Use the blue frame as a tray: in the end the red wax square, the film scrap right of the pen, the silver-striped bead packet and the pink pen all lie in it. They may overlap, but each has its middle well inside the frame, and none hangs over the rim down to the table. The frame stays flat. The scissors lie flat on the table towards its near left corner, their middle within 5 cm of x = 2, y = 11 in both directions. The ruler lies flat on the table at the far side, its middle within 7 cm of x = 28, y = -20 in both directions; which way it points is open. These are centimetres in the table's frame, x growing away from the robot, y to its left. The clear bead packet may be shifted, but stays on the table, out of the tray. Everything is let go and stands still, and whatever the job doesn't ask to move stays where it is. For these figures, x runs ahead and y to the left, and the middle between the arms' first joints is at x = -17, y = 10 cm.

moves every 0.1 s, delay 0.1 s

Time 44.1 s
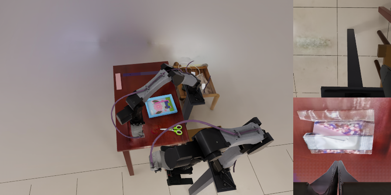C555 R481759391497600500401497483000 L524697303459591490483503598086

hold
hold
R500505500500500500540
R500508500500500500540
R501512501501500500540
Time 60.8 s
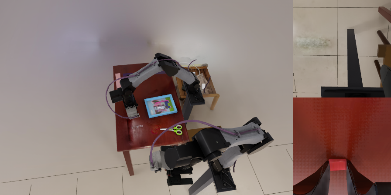C555 R470766424502600501405502470016 L524697303459591490483503598086

R489471493498499505500
R489476493498499506500
R489480493497499506500
R489482493497499506500
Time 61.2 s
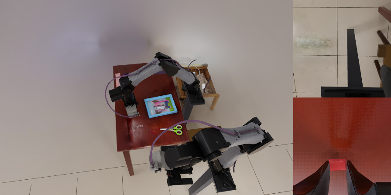C555 R470763424502600501405503470016 L524697303459591490483503598086

R490482493498498506500
R490482493497498506500
R489482493497498506500
R490483493498498505500
R493485494498499504500
R497489496499499503500
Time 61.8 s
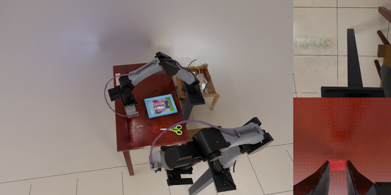C555 R467761423499600500405499470016 L524697303459591490483503598086

R500492498
R500493498
R500494499
R501498500
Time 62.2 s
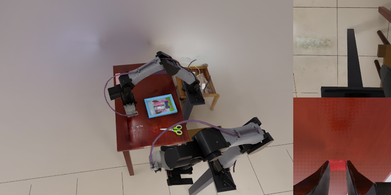C555 R467759423497600499405497470016 L524697303459591490483503598086

hold
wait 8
R508498500500502499500
R515496500500504499500
R526492499500510500500
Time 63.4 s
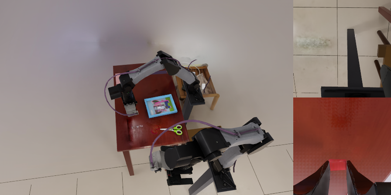C555 R469758423498600500404498470016 L524697303459591490483503598086

R535490498499515501500
R529491497499515501500
R530495498499517501500
R534501498499519501500
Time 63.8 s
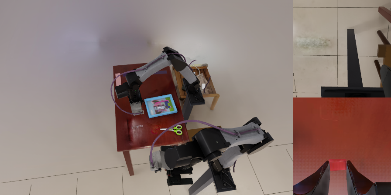C555 R480754423498600500402498481016 L524697303459591490483503598086

R537503499500519499500
R538502497500520500500
R538502497499522501500
R537503498499521500500
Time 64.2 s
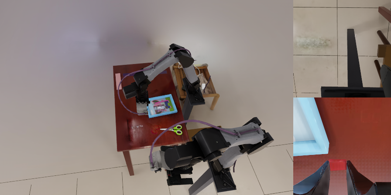C555 R494754423498600501400498497016 L524697303459591490483503598086

R538503498500522500500
R539504498500522500500
R538504498500521500500
R537503498499522501500
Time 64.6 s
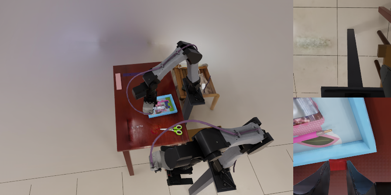C555 R509754424498600502401498516016 L524697303459591490483503598086

R538503497499523501500
R537503497500521500500
R537508497500521500500
R538513497500522500500
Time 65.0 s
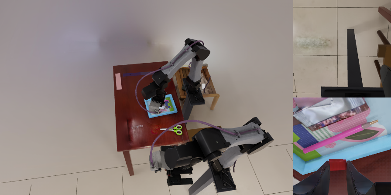C555 R520753423497600502405496530016 L524697303459591490483503598086

R532513498500520499500
R520519498500516499500
R509527497500511500500
R506528498500507499500
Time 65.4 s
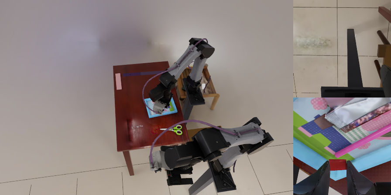C555 R528759423495600501410495543016 L524697303459591490483503598086

R505525500501505497500
R503518500502504497500
R503514500502503497500
R502510500502503497514
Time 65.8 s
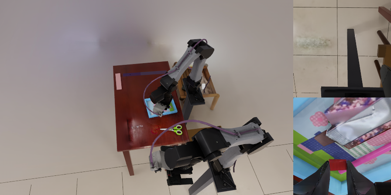C555 R528762423495600501411495545016 L524697303459591490483503598086

R502508500502503497512
R502508500502503497507
R502508500502503497500
R502500500502503497500
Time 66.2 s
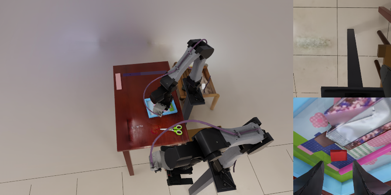C555 R529762423495600501411495545028 L524697303459591490483503598086

R502492500502502497500
R495479507501506499519
R484468512499509502519
R474474520497513504511
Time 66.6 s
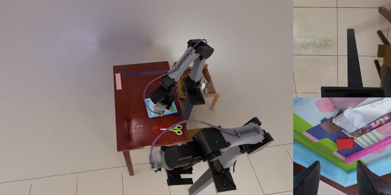C555 R530757428500600505414498551046 L524697303459591490483503598086

R469484527497515505500
R472494532498514503500
R474496534499514502500
R473497535499514502500
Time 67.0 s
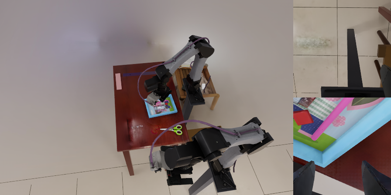C555 R524755438498600503424497565046 L524697303459591490483503598086

R472498534499513501500
R473500535500513500500
R472501536500513500500
R473500535500513501500
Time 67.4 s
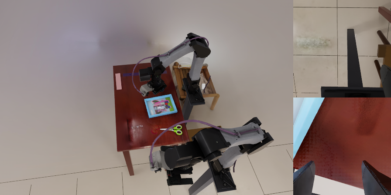C555 R517755450499600504437496578046 L524697303459591490483503598086

R473501537500513501500
R473501538500513501500
R473501538500513500500
R473501538500514500500
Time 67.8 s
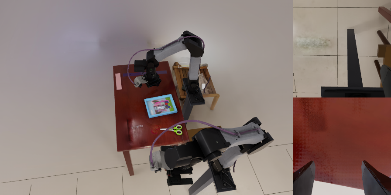C555 R509755463499600504453496588046 L524697303459591490483503598086

R474502539500514500500
R475502539500514500500
R476502540500515500500
R476503540500516500500
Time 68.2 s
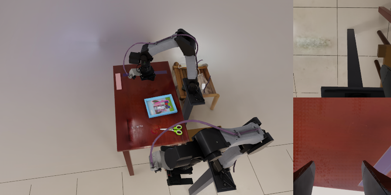C555 R502756476499600504468496595046 L524697303459591490483503598086

R476503539500516500500
R484503526500512500500
R486508522500510500500
R487510520500510500500
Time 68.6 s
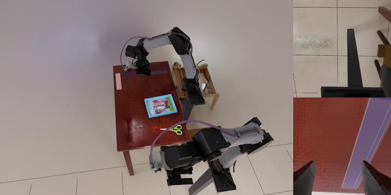C555 R497756484499600504479496598046 L524697303459591490483503598086

R486513522499510500500
R488512521499510500500
R488510517500508500500
R490508512500507500500
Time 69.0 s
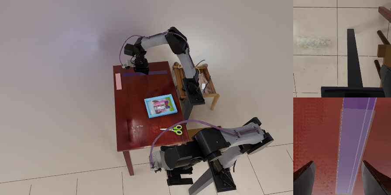C555 R495759489500600504486496599046 L524697303459591490483503598086

R492509509500505500500
R494511508500504500500
R495512508500504500500
R495513507500504500500
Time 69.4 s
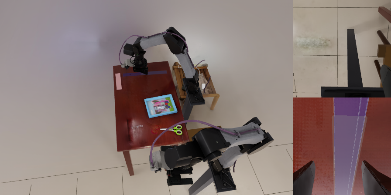C555 R495760490501600504487497599046 L524697303459591490483503598086

R494515507500503500500
R496514506500503500500
R497512506499503500500
R499509505499503499500
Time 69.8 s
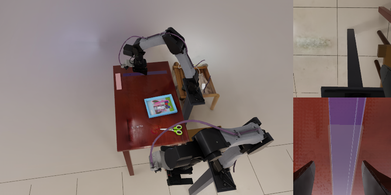C555 R494762491500600504488496599046 L524697303459591490483503598086

R499509504499503499500
R499509504
R499509504
R498507503
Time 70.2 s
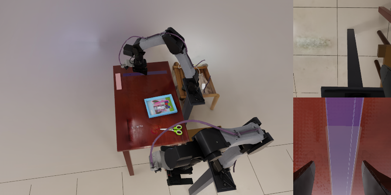C555 R494764491502600503489497599046 L524697303459591490483503598086

R497503502
R496499501
R496498501
R497499501
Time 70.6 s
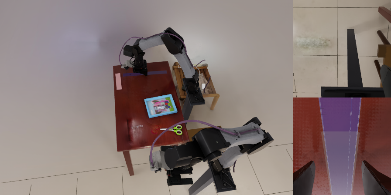C555 R494764491502600503491497599046 L524697303459591490483503598086

R498499500
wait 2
R498502500
R497504499500501500500
R497506499
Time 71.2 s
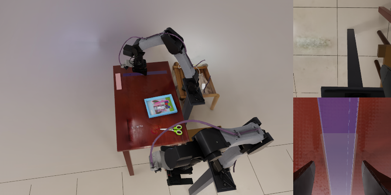C555 R493765492501600503491497600046 L524697303459591490483503598086

R499507499
R500508499
R500508498
R502506497
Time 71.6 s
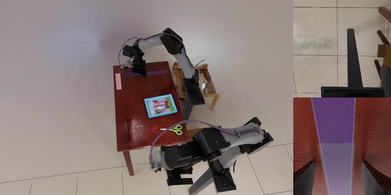C555 R492766492500600504492496600046 L524697303459591490483503598086

R504505497
R504504497
R504504497
R504504497500499498495
R504504497500500498495
R504504497499500498495
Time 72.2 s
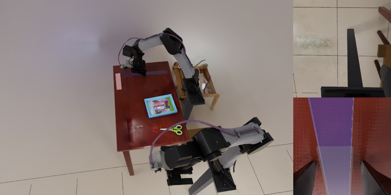C555 R492766492499600504492496600042 L524697303459591490483503598086

R505504497499500498495
R504504497499500498495
R504504497499500498495
R504504497499499498495
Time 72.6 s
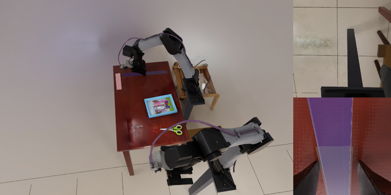C555 R492766492500600504492496600037 L524697303459591490483503598086

R504504497499499498495
R504504497499500498495
R504504498499500499495
R504504498499500499495
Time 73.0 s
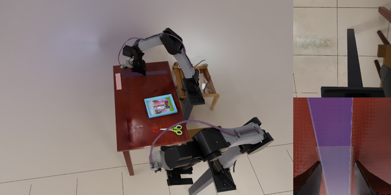C555 R492766492500600504492496600031 L524697303459591490483503598086

R504504497499500499495
R504504497499500499495
R505504498499500498495
R505504498499500498495
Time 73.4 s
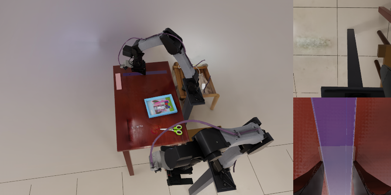C555 R492766492500600504492496600028 L524697303459591490483503598086

R504504498499500499495
R504500497499500499508
R504495497
R504489497
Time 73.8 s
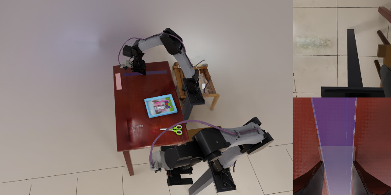C555 R492766492500600504492496600028 L524697303459591490483503598086

R503483498
R501477499
R496472502
R491473505503500504500
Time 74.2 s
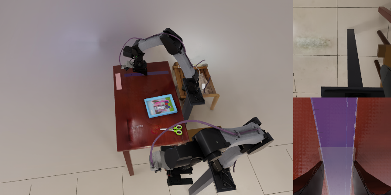C555 R496765490506600501492500600028 L524697303459591490483503598086

R487475506503500506500
R487478507504500507500
R489480506503500506500
R490480506503500506500
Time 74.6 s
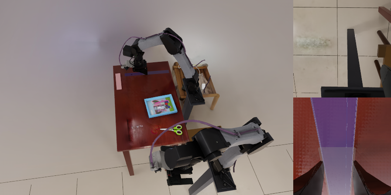C555 R495764491506600501492500600028 L524697303459591490483503598086

R489480506503500506500
R491482505503499506500
R493485503503499505500
R496489502502499503500
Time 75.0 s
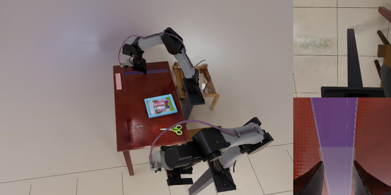C555 R493761491502600503492498600028 L524697303459591490483503598086

R498495502
hold
hold
hold
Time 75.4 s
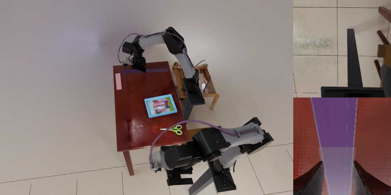C555 R492759492500600503492497600028 L524697303459591490483503598086

R499498498500503499500
R497496495500506499500
R492491488501513500500
R488488482501519500500
R485490476500525500500
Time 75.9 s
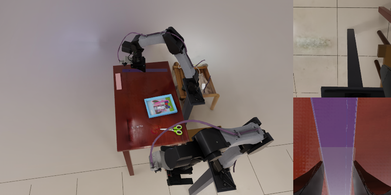C555 R490755488501600503503497600028 L524697303459591490483503598086

R483494475500528500500
R484501474500531499500
R485506473499531498500
R486511472499532497500
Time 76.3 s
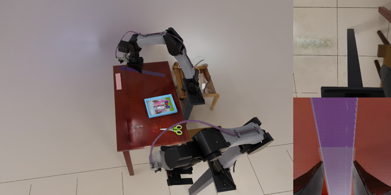C555 R485750481498600504530496595028 L524697303459591490483503598086

R486514472498532496500
R487516472498532496500
R486515472498532496500
R486514472499532496500
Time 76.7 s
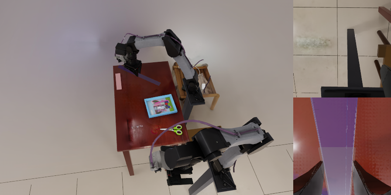C555 R480750472500600504556497583028 L524697303459591490483503598086

R484514472499532496500
R485515472499532496500
R485516473499533496500
R485516473499533496500
